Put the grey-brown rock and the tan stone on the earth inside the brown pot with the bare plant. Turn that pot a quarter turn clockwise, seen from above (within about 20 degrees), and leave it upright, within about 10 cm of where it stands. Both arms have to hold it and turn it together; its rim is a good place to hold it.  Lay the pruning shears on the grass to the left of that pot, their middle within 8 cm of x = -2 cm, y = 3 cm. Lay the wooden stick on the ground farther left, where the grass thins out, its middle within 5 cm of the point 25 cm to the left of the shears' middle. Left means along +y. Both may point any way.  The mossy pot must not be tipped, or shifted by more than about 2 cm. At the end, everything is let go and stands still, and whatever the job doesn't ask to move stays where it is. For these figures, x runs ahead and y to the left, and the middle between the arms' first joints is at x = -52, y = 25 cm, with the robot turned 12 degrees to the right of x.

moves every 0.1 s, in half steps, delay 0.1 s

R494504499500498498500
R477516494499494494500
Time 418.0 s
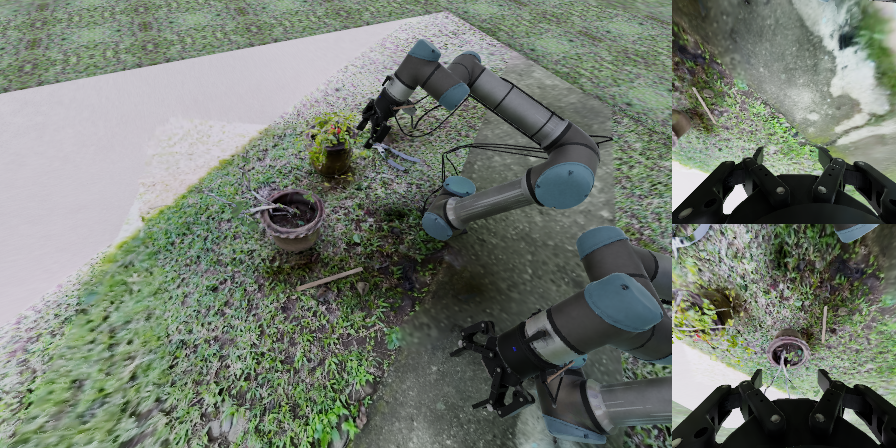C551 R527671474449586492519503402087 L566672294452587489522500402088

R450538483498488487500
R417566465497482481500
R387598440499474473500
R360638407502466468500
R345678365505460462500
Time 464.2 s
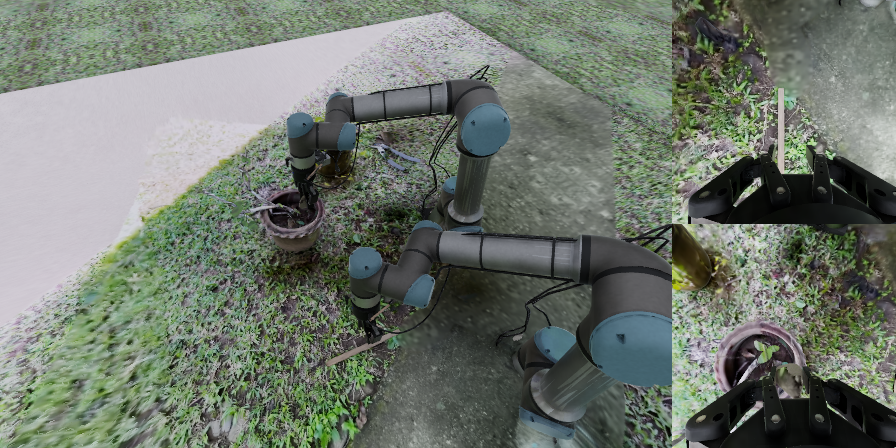C551 R482716454500600498550498413044 L530742345507599485540483410054

R479438586504522501490
R489462551502514500490
R493478527502508500490
R496488513
R497492508
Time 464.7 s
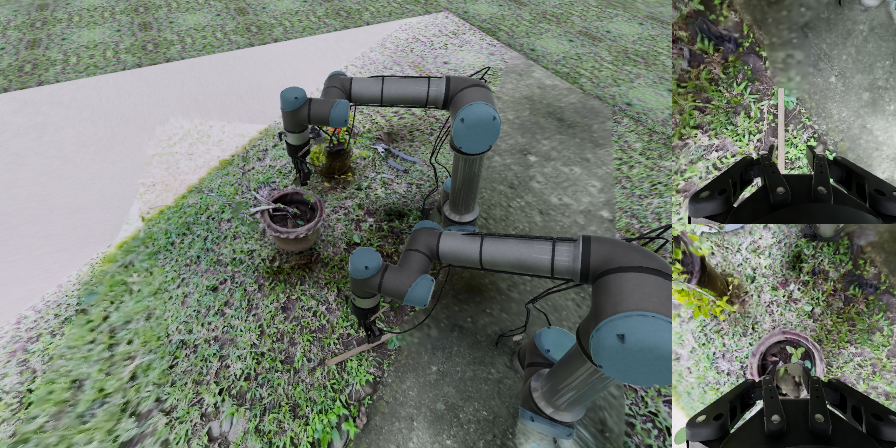C551 R478707466500600500539500408044 L530742345507599485540483410054

R497496504
hold
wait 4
R498520500
R490572500
R484642501
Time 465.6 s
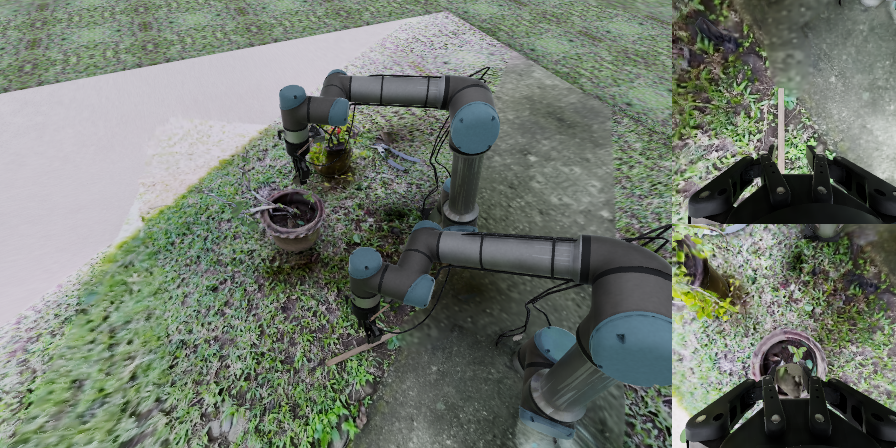C551 R477707467500600501538500408044 L530742345507599485540483410054

R488708500
R498748500
R504702499
R515692496
R519650495
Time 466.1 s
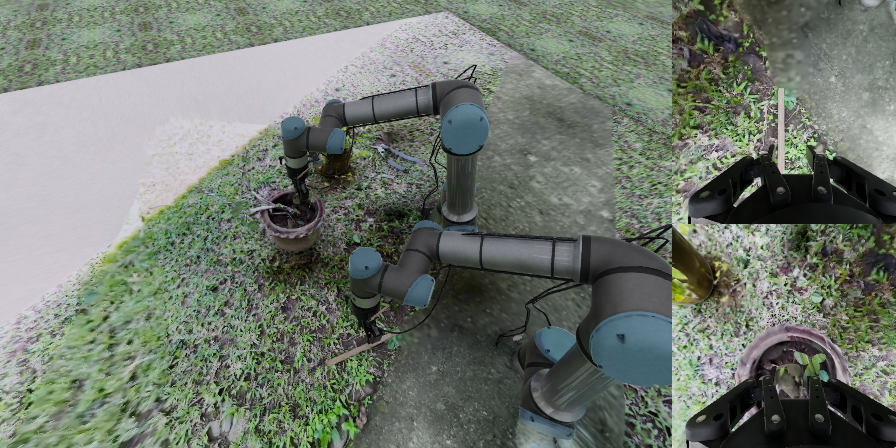C551 R476734468500600501538500408044 L530742345507599485540483410054

R517606495
R513568496
R509538497
R507520497
R504508499
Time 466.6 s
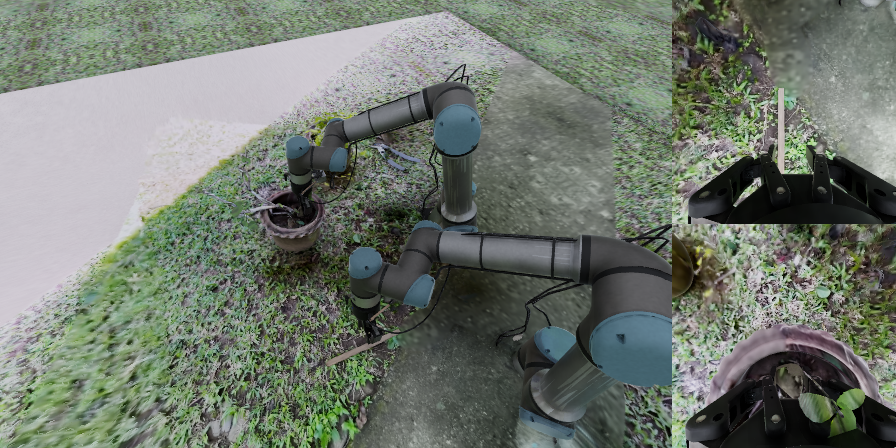C551 R477749467500600501538500408044 L530742345507599485540483410054

hold
R500496500
R498494500
R498492500
R498494500
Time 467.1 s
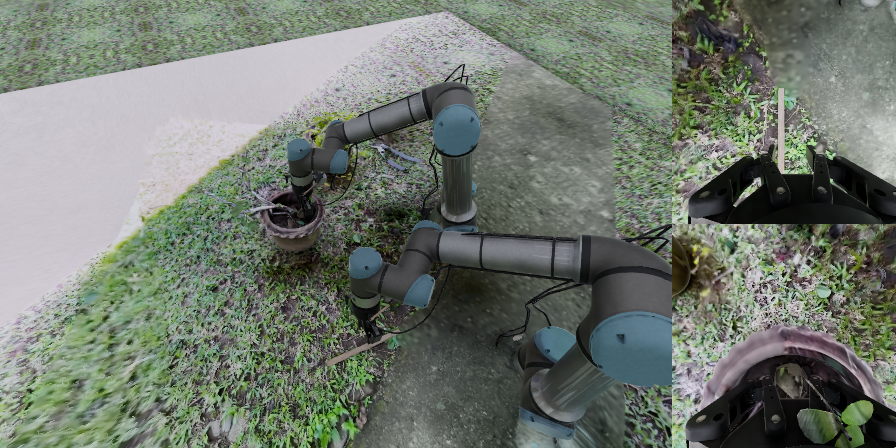C551 R478751467500600500538500408044 L530742345507599485540483410054

R496492499
R498494500
R498496500
hold
hold
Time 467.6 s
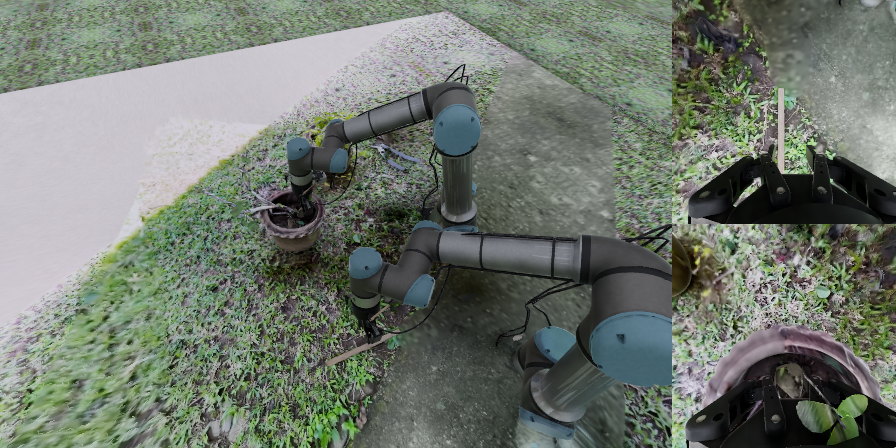C551 R478750467500600500538500408044 L530742345507599485540483410054

hold
hold
R500502500500500500524
R500500500500500500524
R502488500498500500524
R502476500498500500524
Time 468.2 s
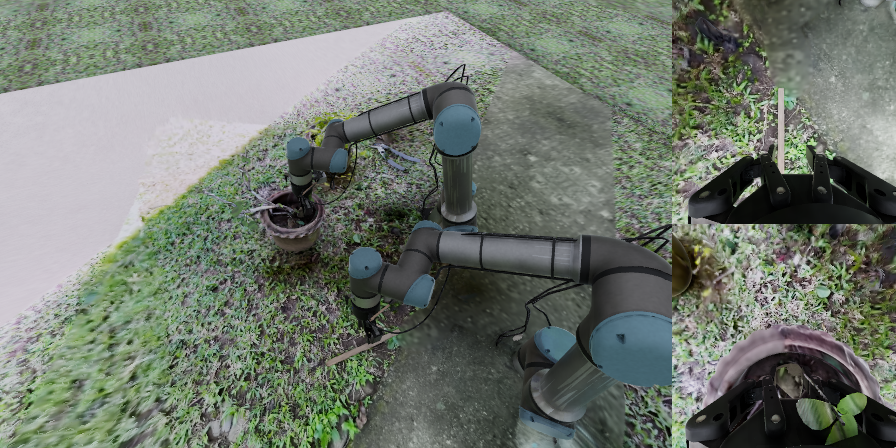C551 R478750467500600500538500408044 L530742345507599485540483410054

R502466500498500500524
R500456502500500500512
R500462502
R500460502
R500458502
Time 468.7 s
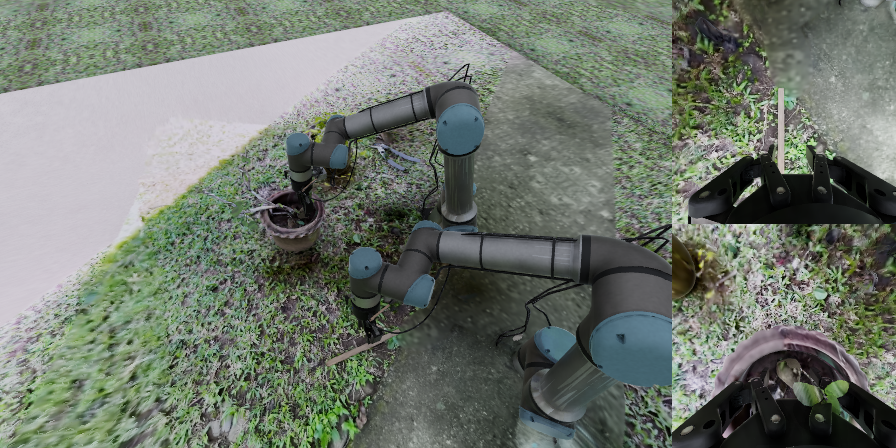C551 R478745467500600500538500408068 L530742345507599485540483410054

R500456502
R500452502
R500450500
R500450500
R500462500
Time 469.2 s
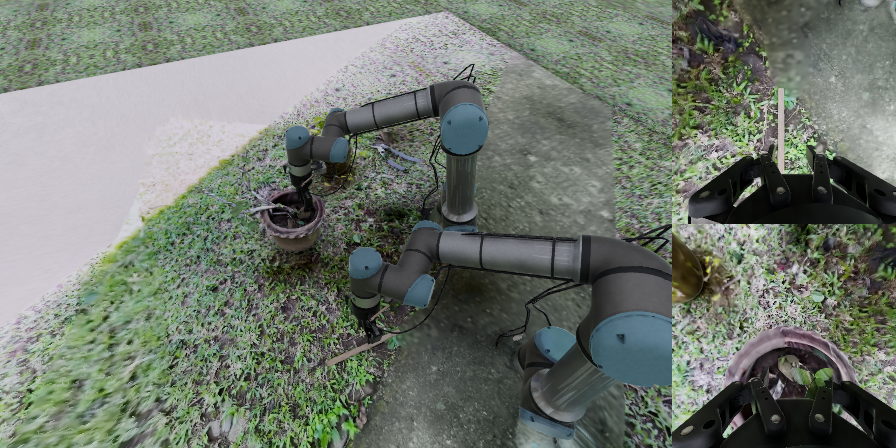C551 R478739467500600500538500408068 L530742345507599485540483410054

R500474500
R500484500
R500492502
R500496502
hold
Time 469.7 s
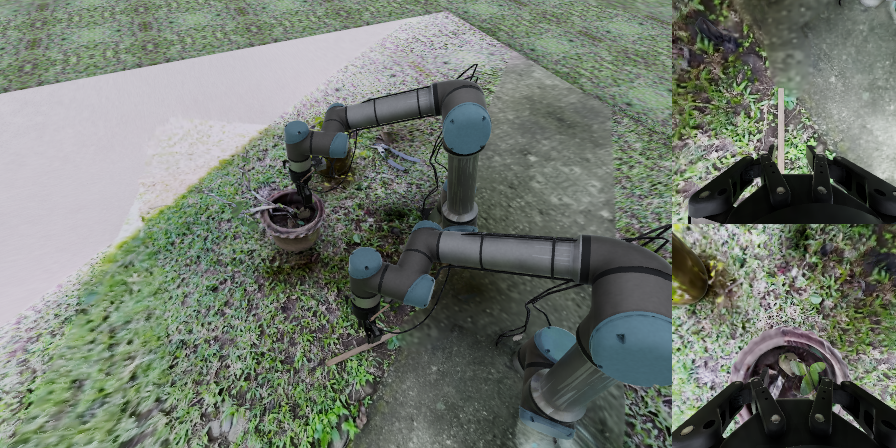C551 R478734467500600500538500408068 L530742345507599485540483410054

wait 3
R513500508
R544494530
R595486559500504500500
R653484587
R713488604500508500500
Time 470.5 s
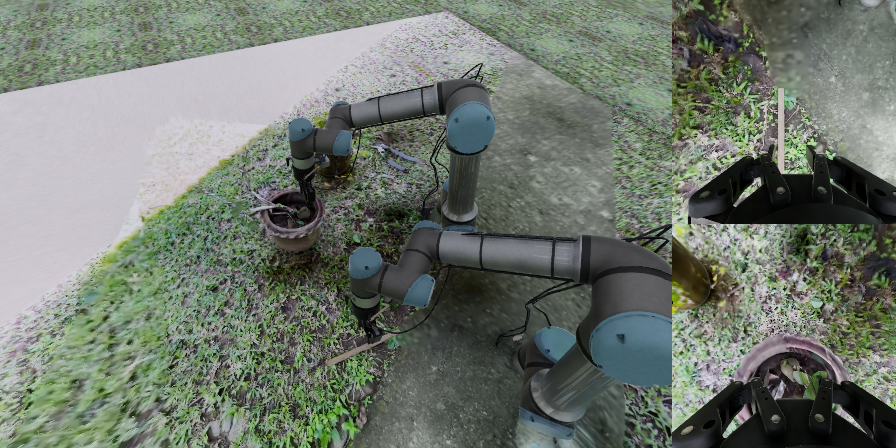C551 R482733470500600500538500408068 L530742345507599485540483410054

R762504606500508500500
R715510580500508500500
R736532565500508500500
R748558547500508500500
R698554530500508500500
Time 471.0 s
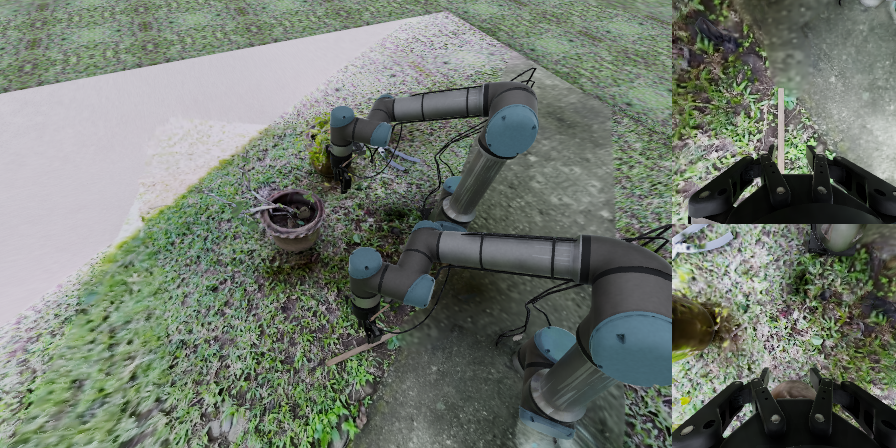C551 R515733485500600500534500406068 L530742345507599485540483410054

R708576516500508500500
R701594500498508500500
R697610489498508500500
R673612483498508500500
R631594482
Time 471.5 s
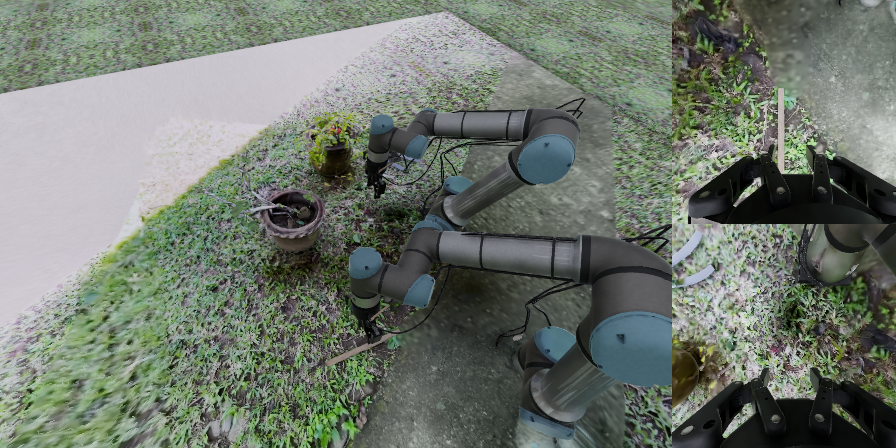C551 R547744487500600500530500405068 L530742345507599485540483410054

R586568484
R549542488
R526524492
R513512496
R507506497
